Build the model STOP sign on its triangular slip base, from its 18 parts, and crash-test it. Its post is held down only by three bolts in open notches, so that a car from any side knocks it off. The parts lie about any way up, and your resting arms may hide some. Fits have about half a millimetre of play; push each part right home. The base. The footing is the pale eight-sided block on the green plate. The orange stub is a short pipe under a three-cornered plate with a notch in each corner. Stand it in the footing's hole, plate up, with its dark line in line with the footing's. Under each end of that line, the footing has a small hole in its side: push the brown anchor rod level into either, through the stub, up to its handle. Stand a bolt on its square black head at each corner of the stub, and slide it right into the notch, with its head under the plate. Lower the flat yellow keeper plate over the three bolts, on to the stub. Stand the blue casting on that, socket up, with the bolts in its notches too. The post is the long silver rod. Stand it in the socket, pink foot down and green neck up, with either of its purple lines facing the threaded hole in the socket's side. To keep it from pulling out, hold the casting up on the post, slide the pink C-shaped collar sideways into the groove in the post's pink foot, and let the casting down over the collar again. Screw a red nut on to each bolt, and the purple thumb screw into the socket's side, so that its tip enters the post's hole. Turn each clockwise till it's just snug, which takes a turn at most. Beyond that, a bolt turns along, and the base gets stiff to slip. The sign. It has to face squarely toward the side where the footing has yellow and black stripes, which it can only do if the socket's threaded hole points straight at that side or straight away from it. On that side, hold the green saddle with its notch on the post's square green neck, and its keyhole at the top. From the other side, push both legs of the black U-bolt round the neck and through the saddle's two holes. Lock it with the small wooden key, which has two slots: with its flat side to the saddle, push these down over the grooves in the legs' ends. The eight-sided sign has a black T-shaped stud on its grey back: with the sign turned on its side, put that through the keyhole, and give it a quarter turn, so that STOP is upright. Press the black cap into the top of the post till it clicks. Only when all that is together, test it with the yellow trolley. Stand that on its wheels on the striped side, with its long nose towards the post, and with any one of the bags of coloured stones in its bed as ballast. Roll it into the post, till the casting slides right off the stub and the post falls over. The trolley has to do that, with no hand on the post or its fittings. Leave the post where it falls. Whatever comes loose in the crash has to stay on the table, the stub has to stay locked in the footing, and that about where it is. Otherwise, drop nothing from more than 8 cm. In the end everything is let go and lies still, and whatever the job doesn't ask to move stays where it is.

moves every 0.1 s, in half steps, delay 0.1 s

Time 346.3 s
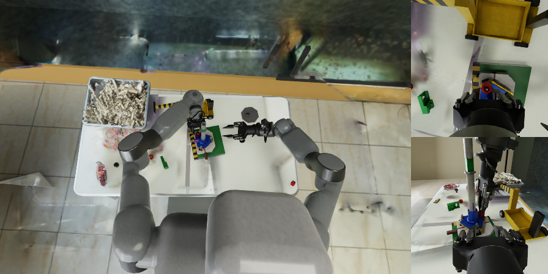C572 R525819363410543507508500600044e612728287 L492830363504599485596500528031e438730306

L504488503500476500506e482484505
L497494504501454502506
L495500498500444500505
L501498497502444499500
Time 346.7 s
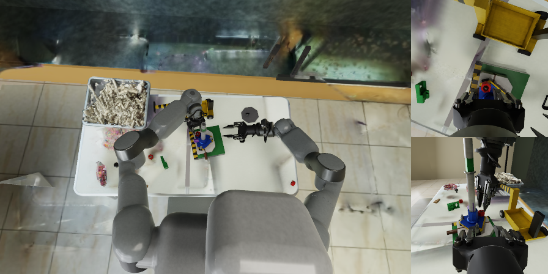C572 R525819363410543507508500600044e612728287 L492828364507599487587500549036e434729306

L503498496502446499500
L505498497499446498500e481536467
L504498498499446498500e485542463
L507498496500444496500
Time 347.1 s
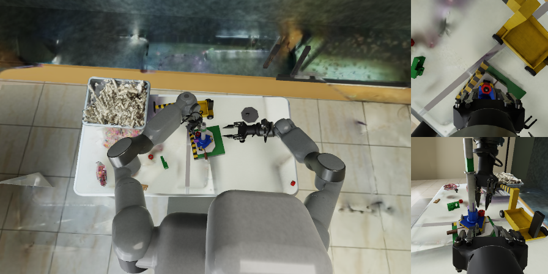C572 R525819363410543507508500600044e612728287 L491828363511599491560500580037e429733301

L505496497501444497500
L504498498502444499500
L507498496501470497500e497524477
L504498495499494498500e504516487
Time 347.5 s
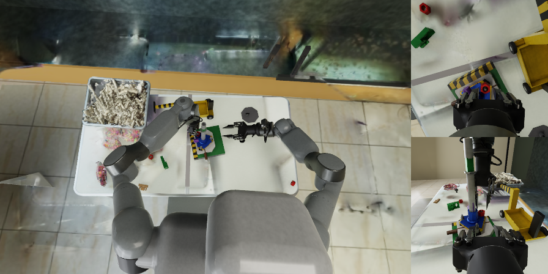C572 R525819363410543507508500600044e612728287 L491828363514599497525499597037e426739295

L504498500
L507498501
hold
hold
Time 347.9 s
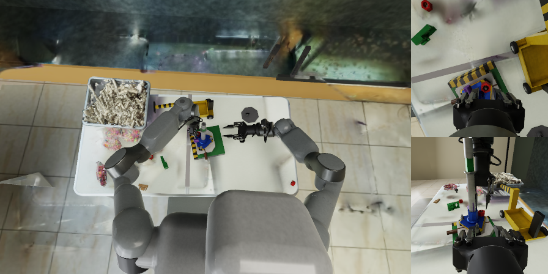C572 R525819363410543507508500600044e612728287 L492828363515599497524499597037e426740294

L502504499500508500500
L503510501500516500500
L500514500500512500500
L500514500
L498512501
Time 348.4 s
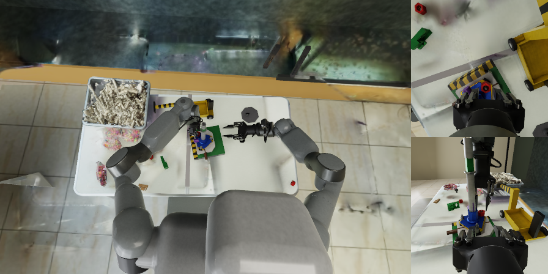C572 R525819363410543507508500600044e612728287 L492829363515599496531499595037e428740294

L502510499e512514492
L500506500500500500463e510512493
L503502496499498498463
L500500500500500500475
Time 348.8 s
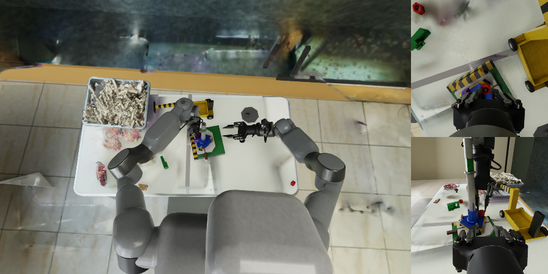C572 R525819363410543507508500600044e612728287 L492831363515599496531499595025e429742294

L500500500500500500477
L500500500500500500477
L500500500500500500477
L500502500500518500490
L500504500500536500490
L500504500498544501490
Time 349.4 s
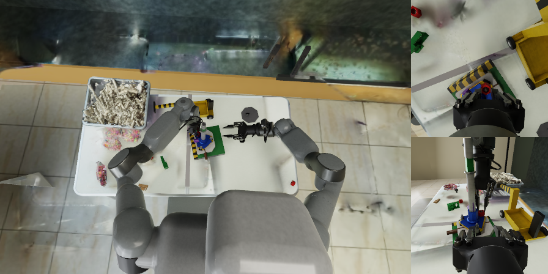C572 R525819363410543507508500600044e612728287 L492831363515599495539499592024e430741295

L498504501498544501490
L498504501499542503490
L498502501501542502490
L500502500501544502490
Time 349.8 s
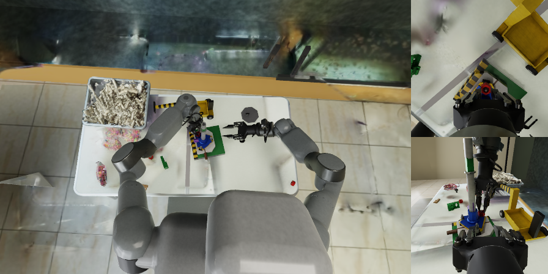C572 R525819363410543507508500600044e612728287 L492831363512599490567499575024e433738299

L499504498498544501490
L497504499498544501490
L497504499500542500490
L498504501501542502490
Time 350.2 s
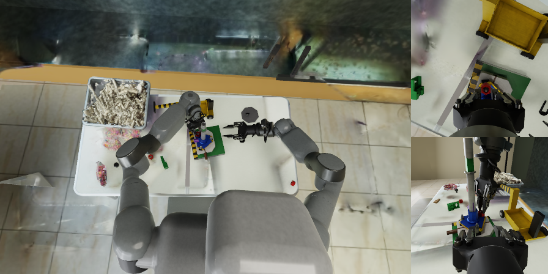C572 R525819363410543507508500600044e612728287 L493831363509599486587499549024e437735303

L498504501499542503490e515464528
L497504499499524503490e507470523
L495504498501508502490
L496504497
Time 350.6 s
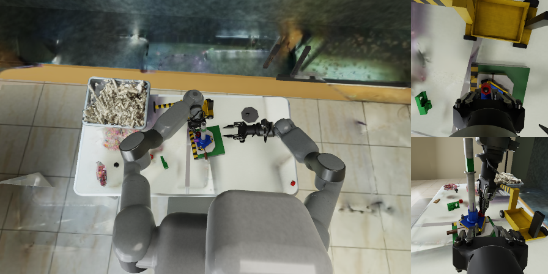C572 R525819363410543507508500600044e612728287 L493831364505599485596499529024e439730307

L495504498
L495504498
L496504497
L496504497
L496504497
L496504497498500501514
L496504497498500501507
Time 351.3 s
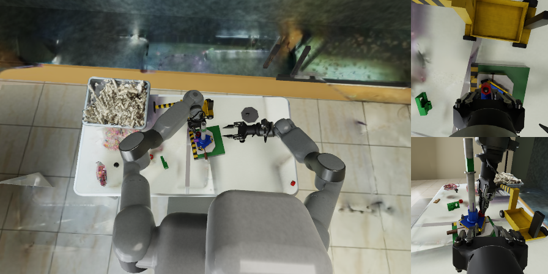C572 R525819363410543507508500600044e612728287 L493831364505599485596499528024e439730306

L496504497498500501506
hold
L502496504
L502496504
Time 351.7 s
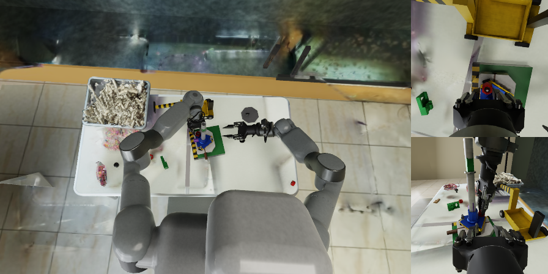C572 R525819363410543507508500600044e612728287 L492832363505599484596500528031e439730307

L501490502
L502482499
L499478503
L499480503
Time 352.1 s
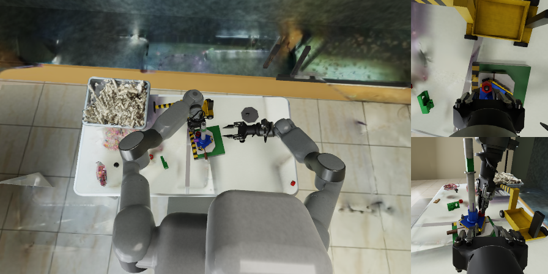C572 R525819363410543507508500600044e612728287 L492830363505599484596500528031e438729307

L499490503502474499506
L498496501502452499506e470500491
L495500496500444500505e469508484
L498500496500446500500
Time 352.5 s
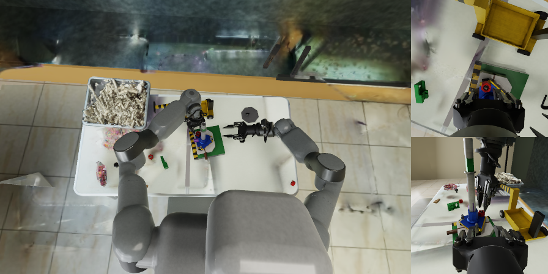C572 R525819363410543507508500600044e612728287 L492828364508599487587499550036e434730305

L503500494499446498500
L500500496500444500500
L500500496500444500500e483536466
L503500496499444498500e487542462
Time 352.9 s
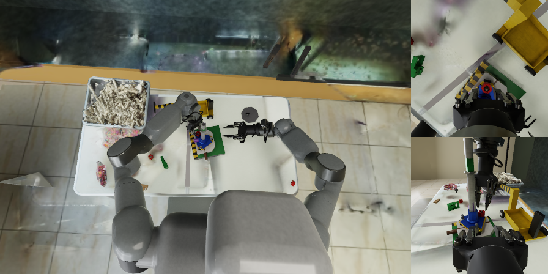C572 R525819363410543507508500600044e612728287 L491828364512599492560500580037e429733301

L503502494498444496500
L500500496502444499500
L501498497502468499500
L504498495499494498500
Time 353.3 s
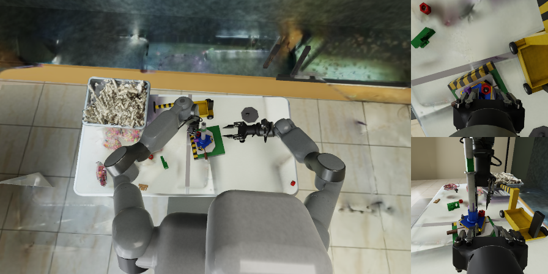C572 R525819363410543507508500600044e612728287 L491828363514599497525499597037e426739295

hold
Le504506495
Le504506495
hold
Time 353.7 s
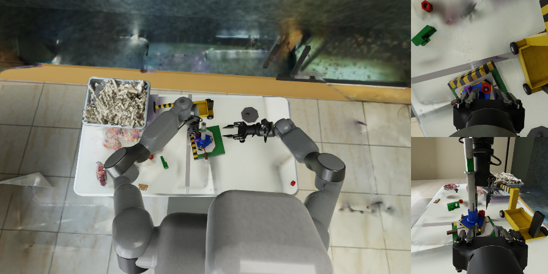C572 R525819363410543507508500600044e612728287 L491828363515599497523499597037e426740294

hold
hold
hold
L504504503500504500500
L508508503500508500500
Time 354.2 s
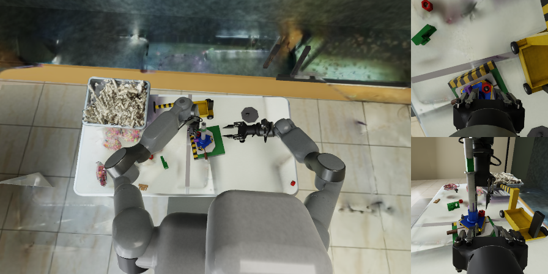C572 R525819363410543507508500600044e612728287 L492828363515599497524499597037e427740294

L505512502
L499514503
L498512501e509514491
L499510498e511516490
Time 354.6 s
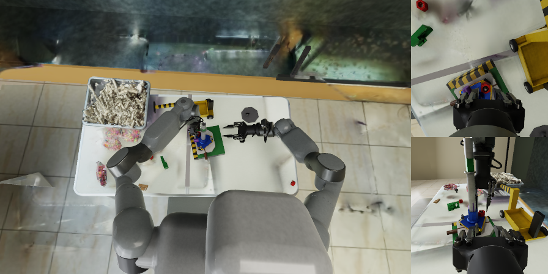C572 R525819363410543507508500600044e612728287 L492830363515599497527499596037e428741294

L504504498499500498463
L500500500500500500463
L500500500500500500475
L500500500500500500477
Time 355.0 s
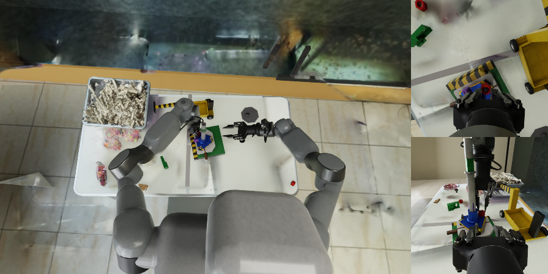C572 R525819363410543507508500600044e612728287 L492831363515599497527499596024e430742294

L502500499500500500477
L502500499500500500477
L500502500500514500490
L500502500500528500490
L498502501500534500490
L498502501500534500490
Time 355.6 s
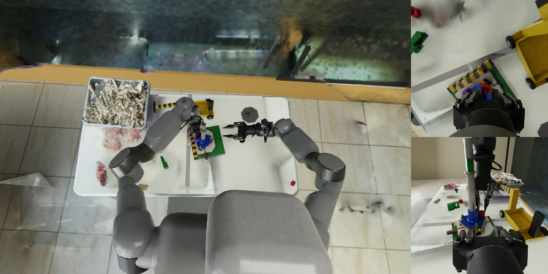C572 R525819363410543507508500600044e612728287 L493831363515599495540499592024e430741295

L497502499498534501490
L497502499499534503490
L497502499499520503490
L499502498500506500490
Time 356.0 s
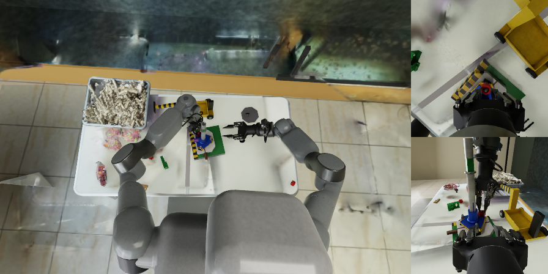C572 R525819363410543507508500600044e612728287 L492831363513599491560499580024e432739298

hold
hold
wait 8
L499502498498500501514
L499502498498500501507
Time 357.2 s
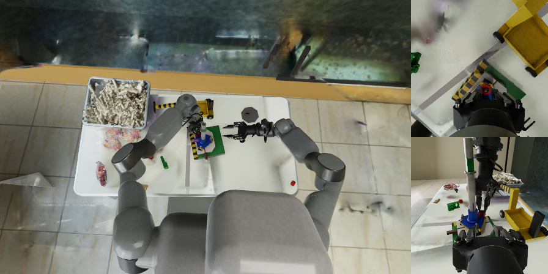C572 R525819363410543507508500600044e612728287 L492831363513599491561499579024e433739298

L499502498500500500506
L503496505
L500496504
L501496506
